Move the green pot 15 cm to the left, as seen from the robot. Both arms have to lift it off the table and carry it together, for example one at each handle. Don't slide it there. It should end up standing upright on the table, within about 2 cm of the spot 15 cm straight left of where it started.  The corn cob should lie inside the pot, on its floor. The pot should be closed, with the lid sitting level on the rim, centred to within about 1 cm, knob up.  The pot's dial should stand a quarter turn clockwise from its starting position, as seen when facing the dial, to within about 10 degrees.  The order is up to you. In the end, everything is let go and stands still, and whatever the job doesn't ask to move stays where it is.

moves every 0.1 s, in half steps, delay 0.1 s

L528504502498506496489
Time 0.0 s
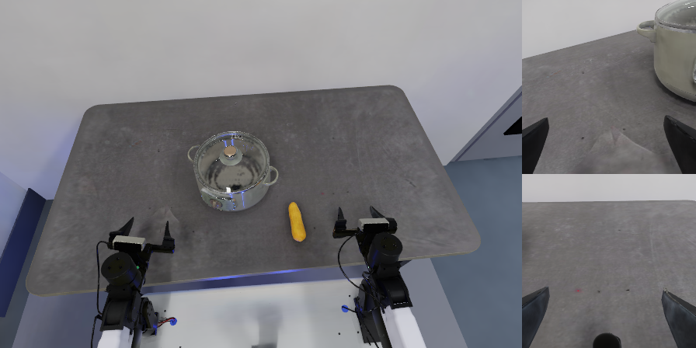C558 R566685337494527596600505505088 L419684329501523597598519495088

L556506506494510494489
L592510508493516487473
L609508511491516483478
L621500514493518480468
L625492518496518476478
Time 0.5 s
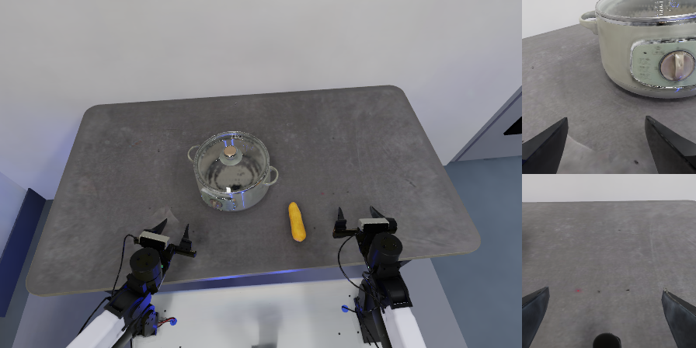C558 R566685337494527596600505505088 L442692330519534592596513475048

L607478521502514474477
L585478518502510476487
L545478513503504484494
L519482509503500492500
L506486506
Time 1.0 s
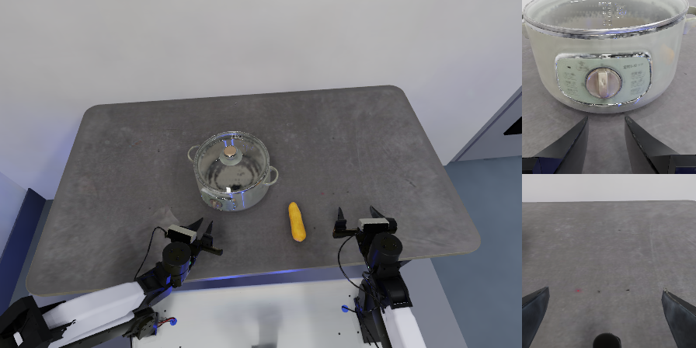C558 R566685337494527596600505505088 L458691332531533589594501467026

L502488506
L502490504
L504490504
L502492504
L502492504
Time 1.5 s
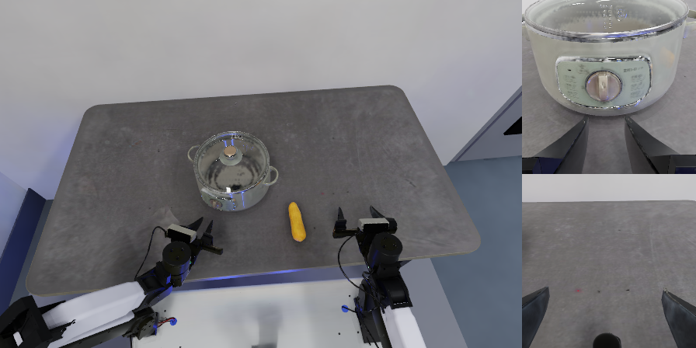C558 R566685337494527596600505505088 L458690332530533589595501467026

L502492504
L502492504
L502492504
L502492504
L502492504
L502492504
L502492504
L502492504
L502492504
L502492504
L502494504
L502496502
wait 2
L506506524500502500500
L515514549500504500500
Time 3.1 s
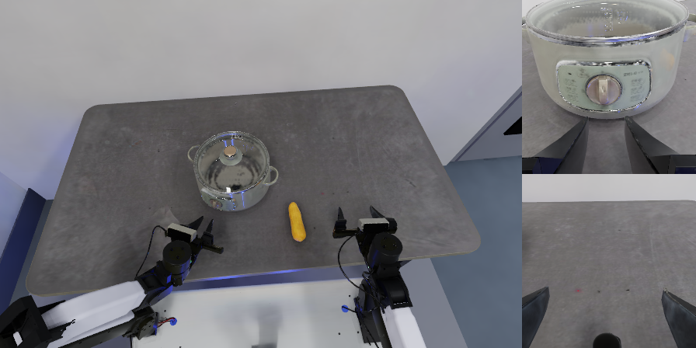C558 R566685337494527596600505505088 L458690333530533590595501468026

L522512558504506496500
L526504554506506496500
L521498540506504496500
L516498529504504498500
L509500515
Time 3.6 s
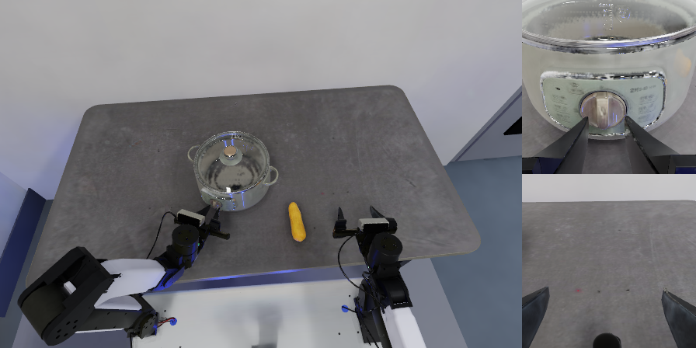C558 R566685337494527596600505505088 L462694344531533589594500467026

L506500504
L504500500502502500481
L504498500502502500481
L506498498500504500490
L504498498500504500492
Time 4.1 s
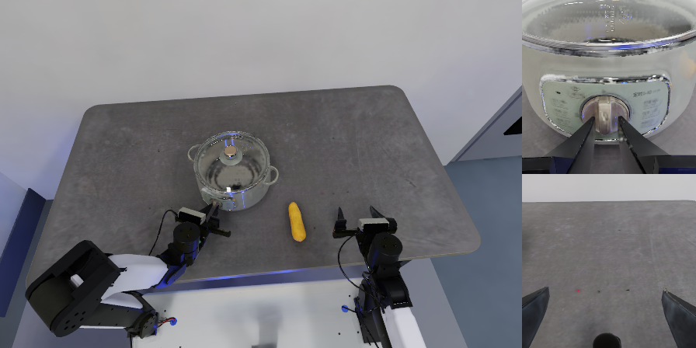C558 R566685337494527596600505505088 L462694345530532590595500468016

L504498498500504500492
L504498500502504498492
L504498500
L506498498
L506498498507510517490
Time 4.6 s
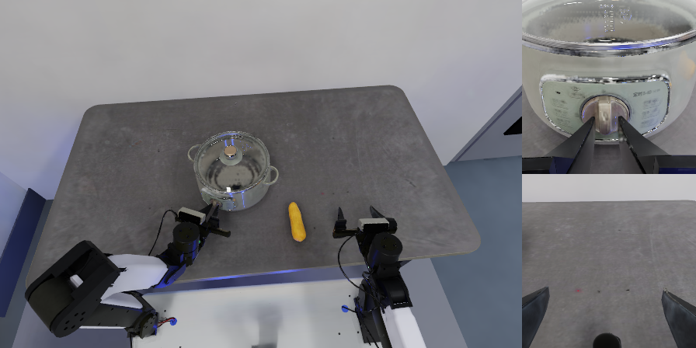C558 R566685337494527596600505505088 L462694345531532589595500467015

L506498498512516533490
L506498498520524559490
L506498498527530578490
L506498500530534588490
L504498500532534590490
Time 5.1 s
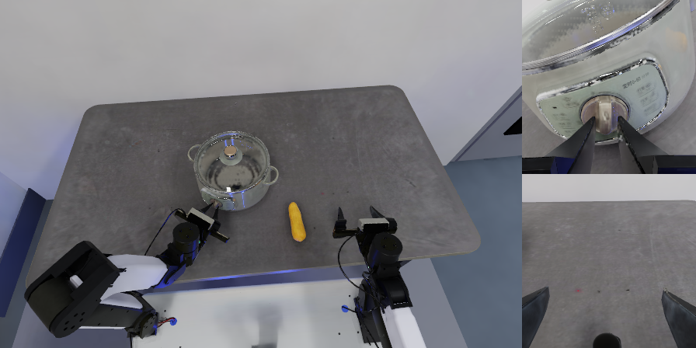C558 R566685337494527596600505505088 L462694345530533589582539458015

L506498500532534590490
L506498500532536590490
L508498501530536590490
L510498499530536590490
L510500499525532576490
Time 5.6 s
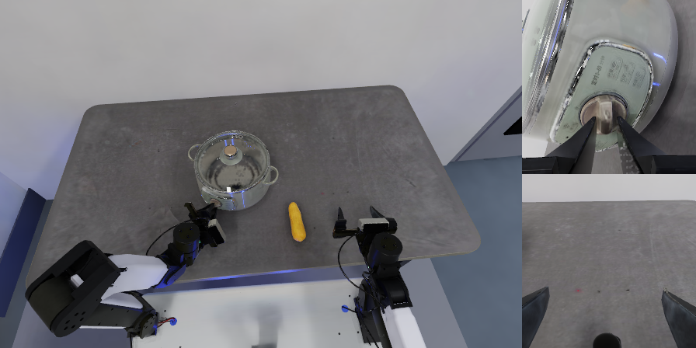C558 R566685337494527596600505505088 L462693346529534590524588459014

L510500499520528559490
L510500499512518533490
L512500497505512514490
L512500497502508504514
L510500497500508500513
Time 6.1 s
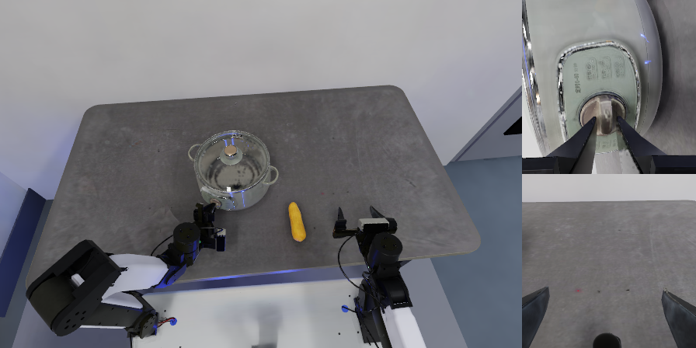C558 R566685337494527596600505505088 L462693346528534590489594468015

L510500497500506498510
L506500498
hold
hold
hold
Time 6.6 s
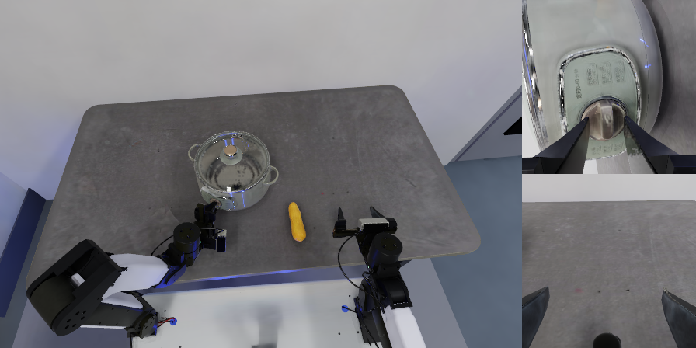C558 R566685337494527596600505505088 L463693345530534589489594468025

hold
L495488478
L487476457
L484458463485490487500
L485450481472480474500
L490444501462472463500
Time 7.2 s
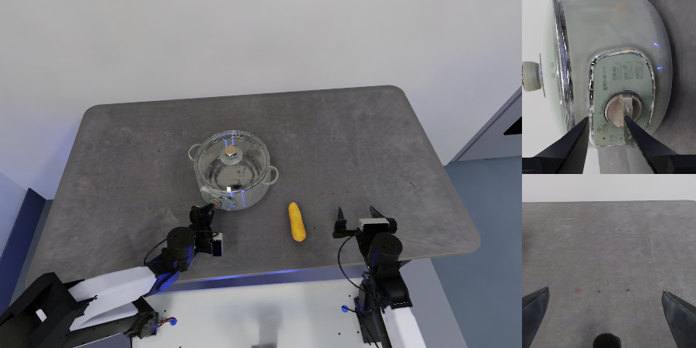C558 R566685337494527596600505505088 L462682341531534589499594465025

L495450512457468459500
L499450518457466455500
L499450522459466453500
R480504503488498497500 L500458528459466453500
R462510503476496496500 L506464530459468453500
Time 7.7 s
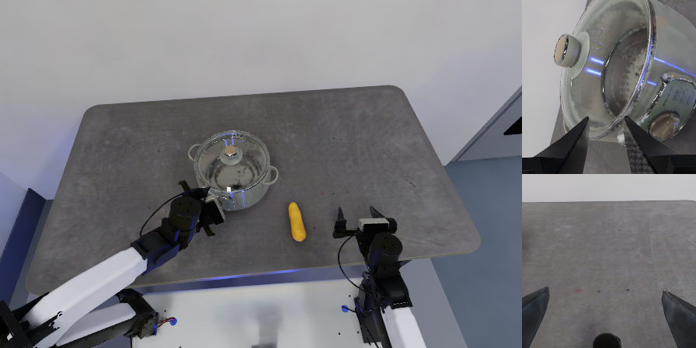C558 R564686337493529596600505506088 L463669346524548584536576446025

R439506508462496493495 L510472537459470453517
R425508511453496491495 L513474541459470453517
R413512512445496488493 L517482547459468451523
R413520508441496488500 L519486551461468451515
R413522506441496490494 L518492553461468453520
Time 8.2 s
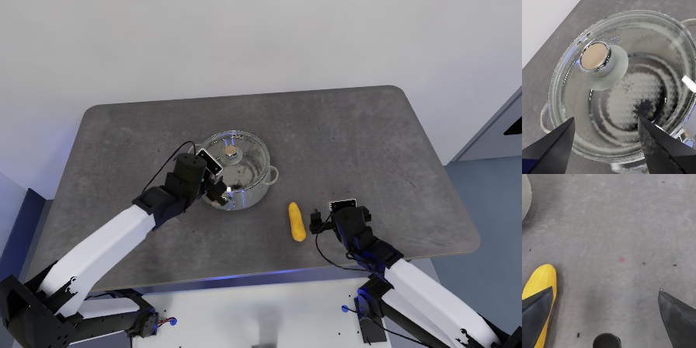C558 R543689339489566574599499515080 L466661359525564572576534444054

R414524504441496490500 L518492553461470453514
R430522499449496491500 L517494541468476462514
R446518496458496491500 L512498529474480470508
R476512494476498494500 L507500515485488483500
R494508494490500497500 L504502502492496493500
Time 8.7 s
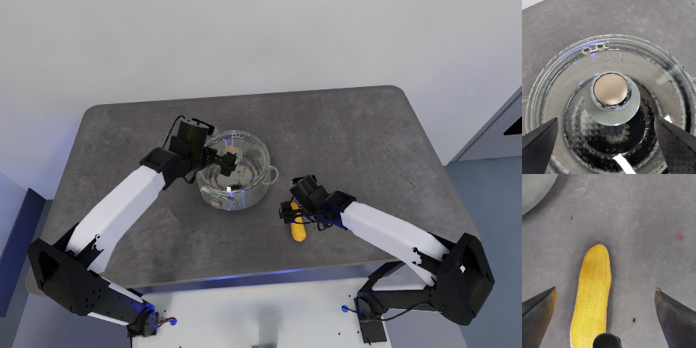C558 R528693341492588547598499520077 L468660369530571564590502456074

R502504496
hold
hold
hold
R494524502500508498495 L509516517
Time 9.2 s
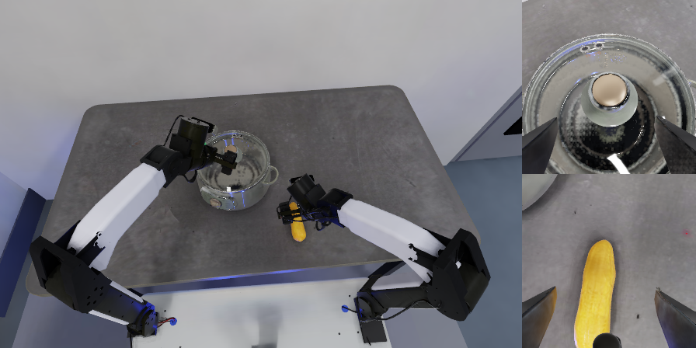C558 R528693340492589545598499520077 L469660369531572563590499457074

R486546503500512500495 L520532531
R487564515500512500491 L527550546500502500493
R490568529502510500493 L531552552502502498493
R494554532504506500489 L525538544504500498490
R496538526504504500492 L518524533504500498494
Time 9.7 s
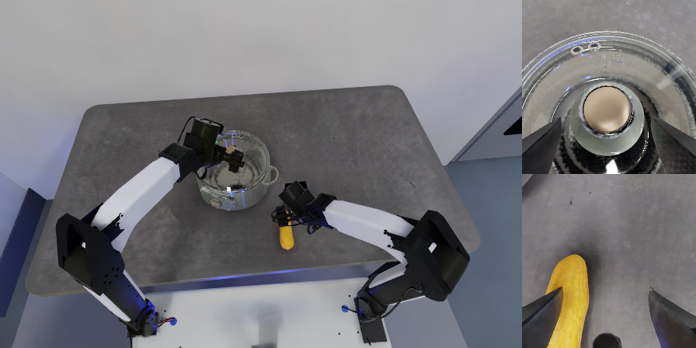C558 R524706344494589545599500513063 L474671377531573561590499456065

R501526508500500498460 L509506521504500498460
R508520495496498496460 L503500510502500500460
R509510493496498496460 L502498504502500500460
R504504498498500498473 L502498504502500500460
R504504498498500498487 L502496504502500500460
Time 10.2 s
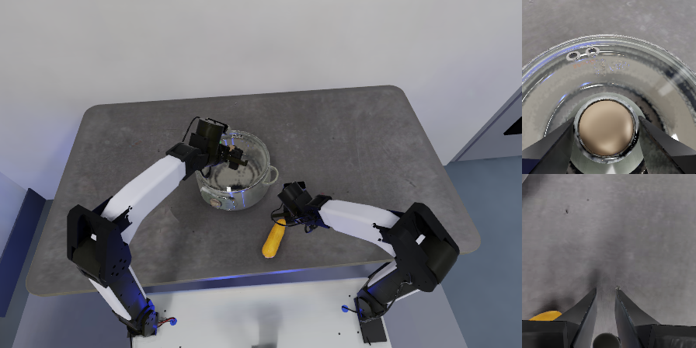C558 R524709345495589545599499513006 L475672379531573561590499456046

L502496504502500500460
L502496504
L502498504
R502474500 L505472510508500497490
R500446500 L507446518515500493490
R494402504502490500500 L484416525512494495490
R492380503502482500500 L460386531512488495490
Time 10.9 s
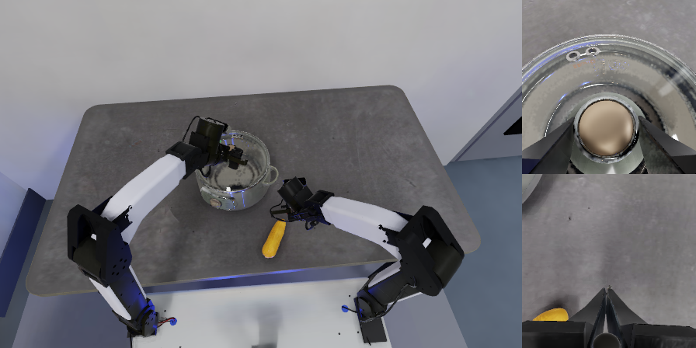C558 R524702345495589545599499513000 L475671379531574560590499456046

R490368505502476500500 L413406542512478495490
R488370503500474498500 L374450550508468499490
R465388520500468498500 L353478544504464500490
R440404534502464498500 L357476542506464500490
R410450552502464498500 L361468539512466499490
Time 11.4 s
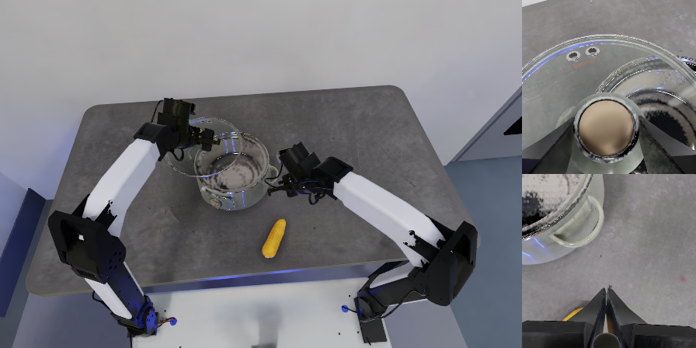C558 R517671350483587547595501532000 L450663386518575564597498475046

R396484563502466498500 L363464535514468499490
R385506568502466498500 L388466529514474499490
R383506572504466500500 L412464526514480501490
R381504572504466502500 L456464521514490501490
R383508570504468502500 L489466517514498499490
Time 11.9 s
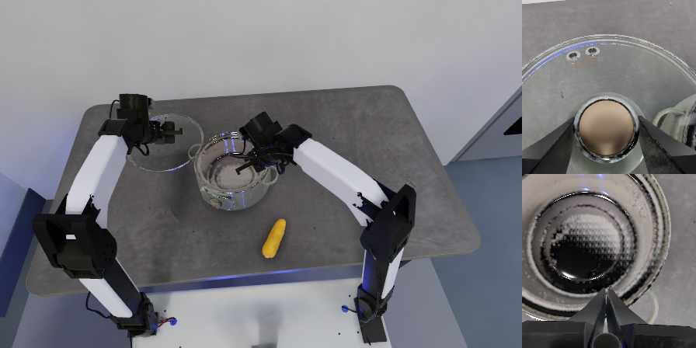C558 R489667369470585543582500557000 L421662390501575566600499499046

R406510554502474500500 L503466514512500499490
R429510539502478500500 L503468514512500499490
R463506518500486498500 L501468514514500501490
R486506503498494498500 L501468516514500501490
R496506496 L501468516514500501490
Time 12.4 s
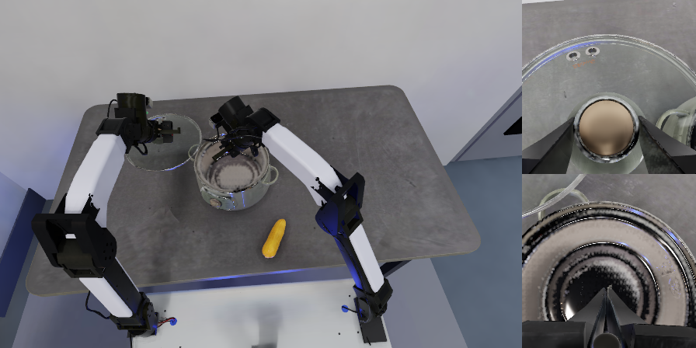C558 R475668378465585540574499568000 L421662390502575566600499498046

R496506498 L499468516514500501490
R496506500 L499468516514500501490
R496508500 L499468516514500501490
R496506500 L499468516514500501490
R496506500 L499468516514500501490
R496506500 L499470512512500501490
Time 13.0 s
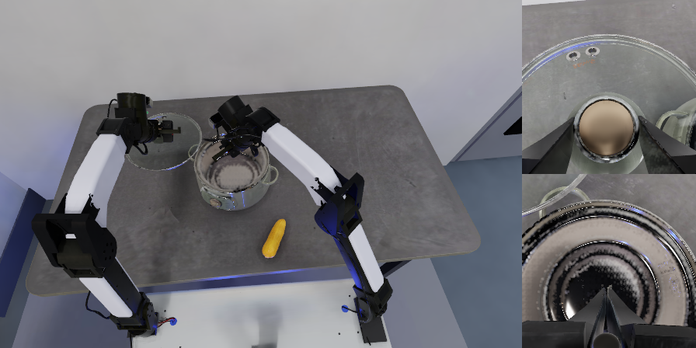C558 R475668378465585540574499568000 L421662391502574567600499498046

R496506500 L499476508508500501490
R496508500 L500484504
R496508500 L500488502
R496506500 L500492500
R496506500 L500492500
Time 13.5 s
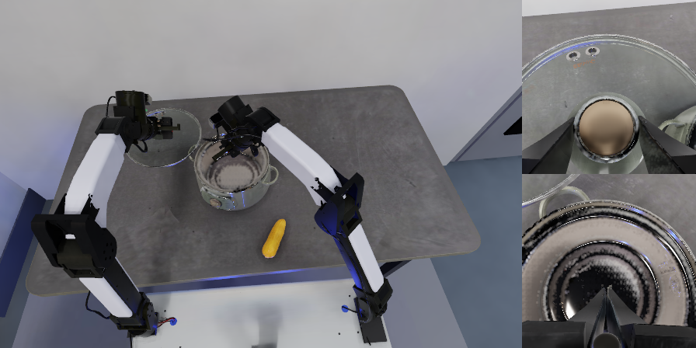C558 R475668378465585540574499568000 L421659392502572569600499498046

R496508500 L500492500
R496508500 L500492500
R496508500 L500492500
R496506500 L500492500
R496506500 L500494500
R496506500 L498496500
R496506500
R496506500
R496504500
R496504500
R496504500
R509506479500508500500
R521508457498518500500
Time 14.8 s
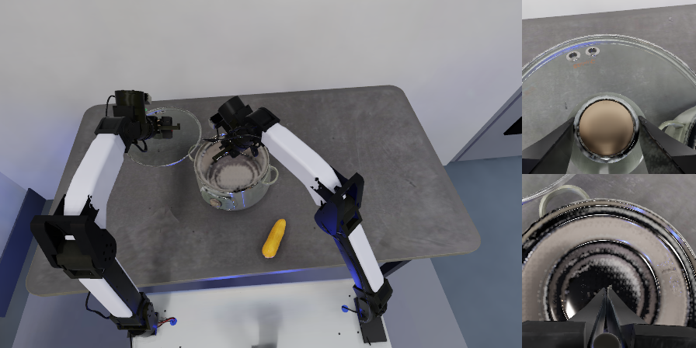C558 R476670376466586538574499567000 L421658392502572570600499498046

R539500428500536502500
R552496413502548504500
R561500404500556504500
R563506402500560504500
R565520402498564502514
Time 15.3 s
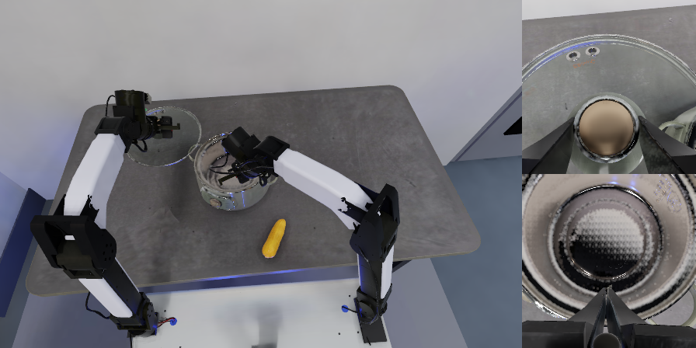C558 R486671356479587545590499544000 L421658392502571570600499498046

R567532402498568500509
R566552406496570500532
R566564410498572500526
R564572418498572500540
R559574424500570500528
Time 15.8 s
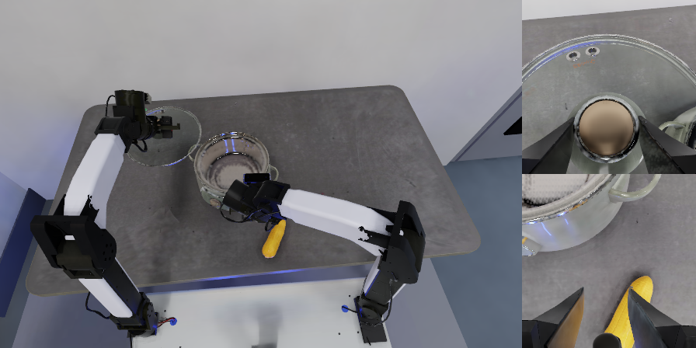C558 R500683332504589546600498496039 L421658392502571570600499498046

R548560441500558500529
R539546455502546500517
R524524478502528500508
R515508493502514498500
R508500501
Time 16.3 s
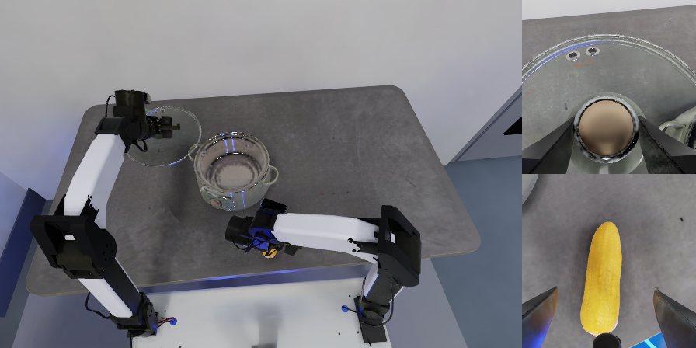C558 R508694320518589541592499462074 L421658392502571570600499498046

R508498501
R508498503
R508498503
R508498501
R508498501
R508498503
R508498503
R508498501
R508498501
R508498501
R508498503
R508498503
R506498502
R506498502
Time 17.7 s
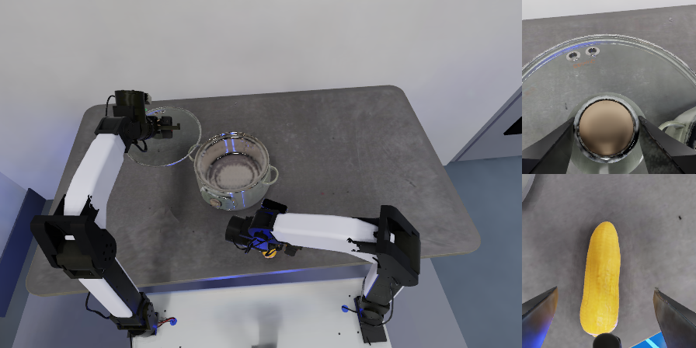C558 R508694320519589541592499461074 L421658392502572570600499498046

R506498502
R504498502
hold
hold
hold
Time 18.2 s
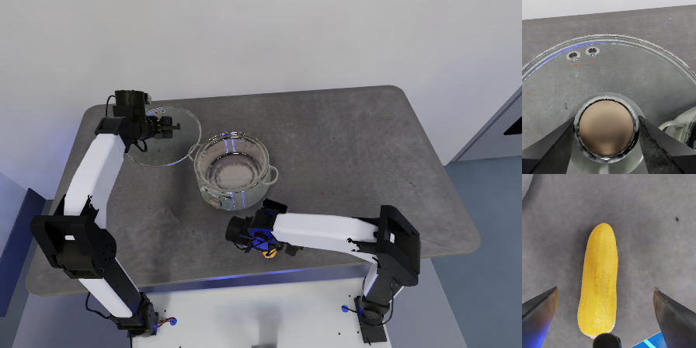C558 R509694320520589541592498461074 L421658392502572570600499498046

R501522512502502500500
R501546522502506500500
R506568532500504500492
R506576536500502500492
R504560530500500502487
R501542522502498502491
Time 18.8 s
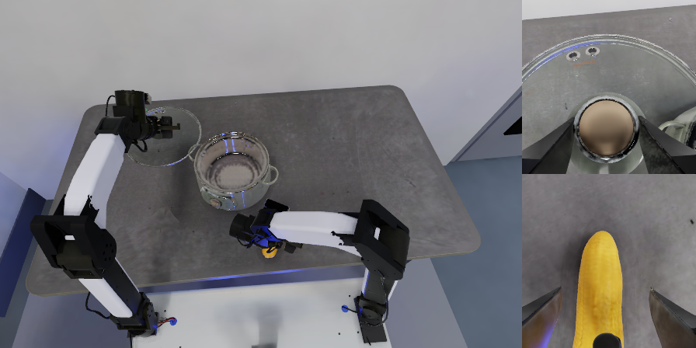C558 R511708327523589540590497456064 L421658392502572570600499498046

R499520512502498502460
R498510504500498500460
R498502502500498500460
R500502502500498500463
R500502500500498500463
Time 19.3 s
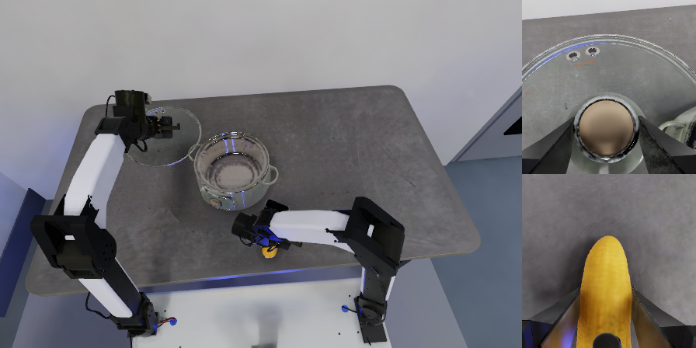C558 R511710328522589541590498457037 L421658392502572570600499498046

R500502500500498500463
R500474500
R500446502
R495400508502480500490
R493374510502464500490
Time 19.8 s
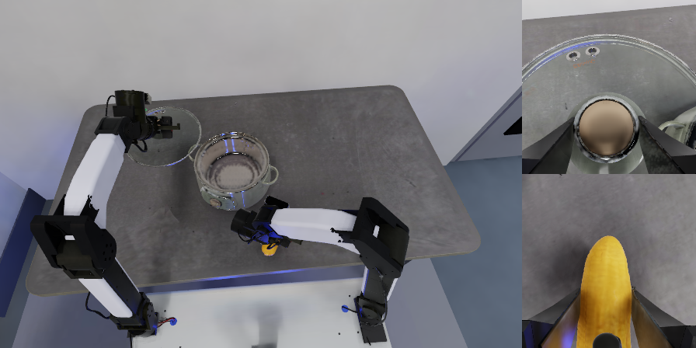C558 R510703329521589541591498459037 L421658392502572570600499498046

R491360513502454498490
R491362515502452496490
R476380536502442496490
R458396557502434496490
R432440586504430498490
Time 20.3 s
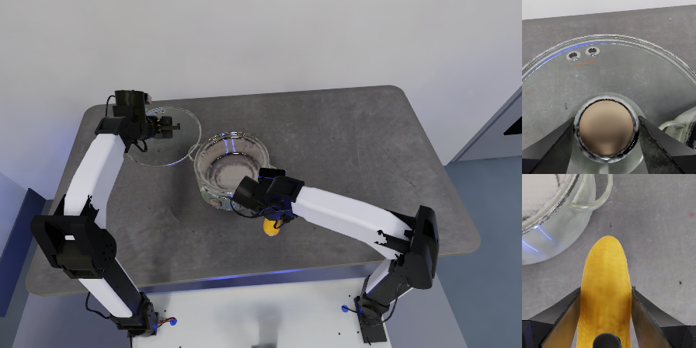C558 R506672336503587549600500492037 L421658392502572570600499498046

R417478601504430498490
R406502610504430498490
R402502612506432502490
R402500612506432504490
R402500610506434504490
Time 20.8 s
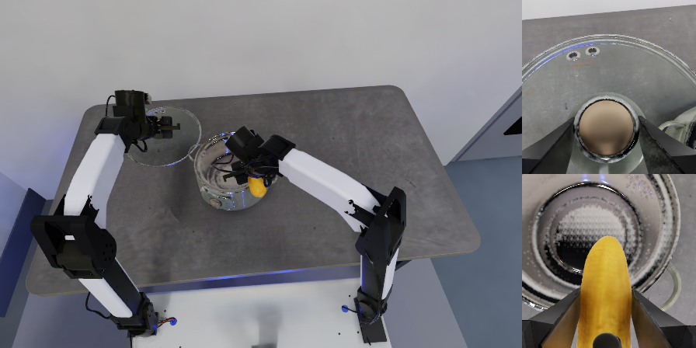C558 R488668361481587546592499540037 L421658392502572570600499498046

R418500589506444504490
R438504564504454502490
R462500528502470502490
R480500507500484502490
R488498497500492504490
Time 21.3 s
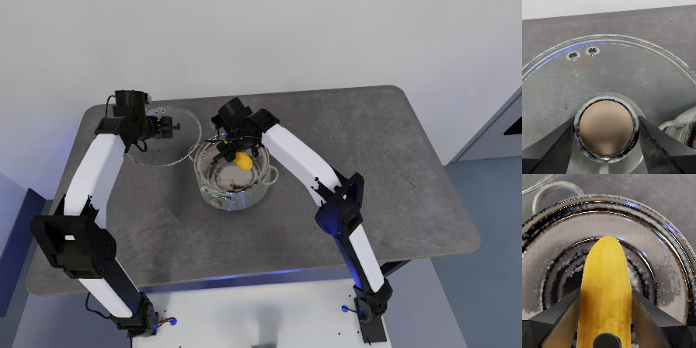C558 R476670378467585540575498566037 L421658392502572570600499498046

R488498499500494504490
R488498499500496504490
R488496499500496506490
R488498499500496504490
R488500499500496504490
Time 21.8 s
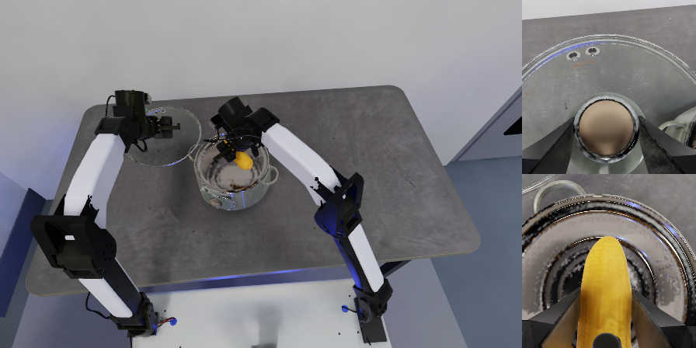C558 R476669378467586539574498567037 L421658392502572570600499498046

R488498499500496504490
R488500499500496506490
R488500499500496506490
R488498501502496506490
R488492503502496506490
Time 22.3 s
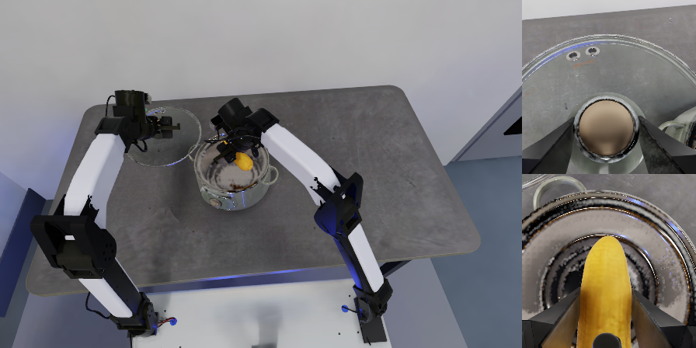C558 R476670378467586539574498567037 L421658392502572570600499498046

R488492501502496506490
R488492501502496506490
R488496501502496504490
R488496501502496504490
R490494501502496506490
R488496499500496506490
R488496499502496506490
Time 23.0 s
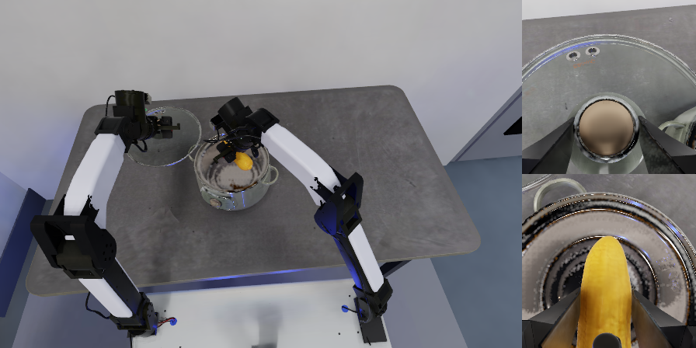C558 R476670378467586539574498567037 L421658392502572570600499498046

R488492501502496506490
R488492501502496506490
R488492501502496506490
R488494501
R490494501
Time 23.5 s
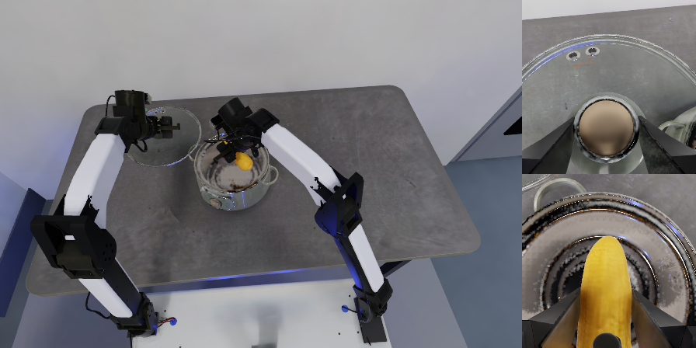C558 R476670378467586539574498567037 L421658392502572570600499498046

R486522505498496502490
R481552509494496500490
R475594514492496495490
R473618518490496495490
R477610514494498500490
R483592509
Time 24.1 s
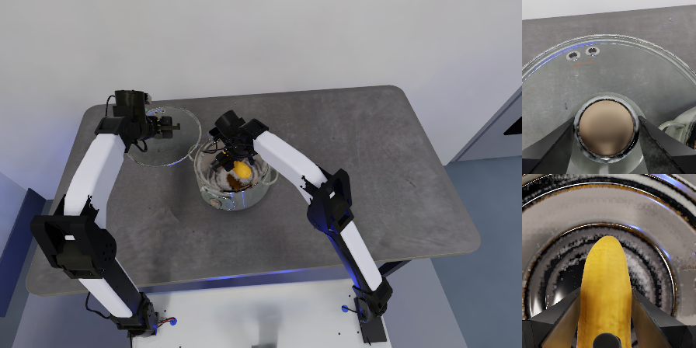C558 R474691380473590533574498568037 L421658392502572570600499498046

R483554507503496508490
R483530507503496508490
R484510505503496508490
R488508501
R492508499498496504515
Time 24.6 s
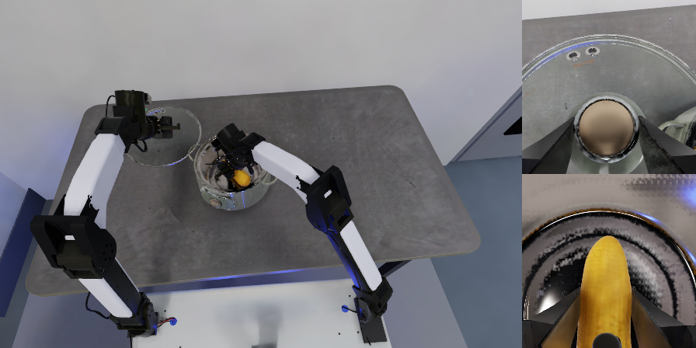C558 R473698381471589535574498567037 L421658392502572570600499498046

R492508497498496502515
R492508497498496502512
R490504499
R490500499
R490502499
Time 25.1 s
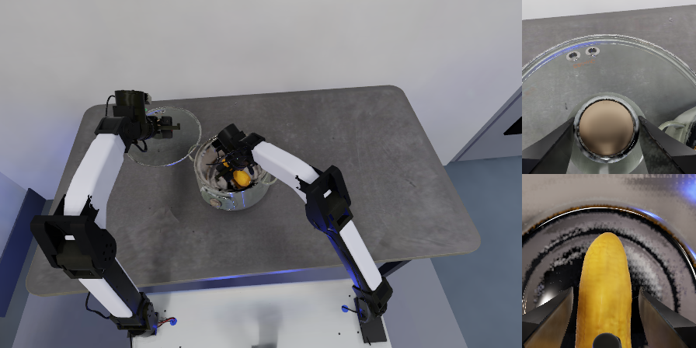C558 R473699381472590534574498567050 L421658392502572570600499498046

R490502499
R497476492502498506500
R503450486503498508500
R509406479507496513500
R514378473509496515500
R531380462504504524500
